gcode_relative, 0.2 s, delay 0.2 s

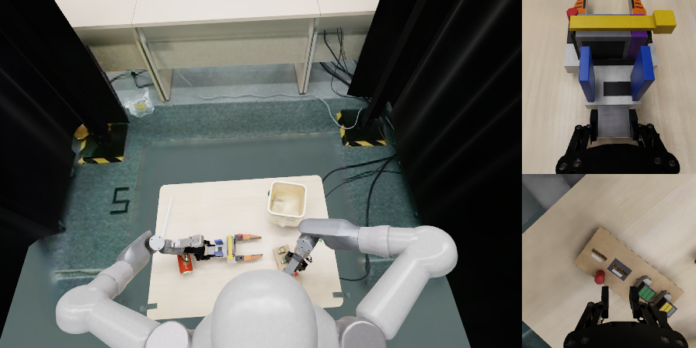R 251 -127 101, -20 17 -96, 63 78 1, 25. L 351 213 27, 2 -77 -64, -100 -2 1, 36. Camera 48 -8 1299, 46 -1 -89, -6 -100 -2

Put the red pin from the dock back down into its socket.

T1 G91 G1 X-2.1 Y-3.3 Z-6.0 A-0.5 B-0.2 C0.8 S23.8
T2 G91 G1 X0.0 Y0.0 Z0.0 A0.0 B0.0 C0.0 S0.0
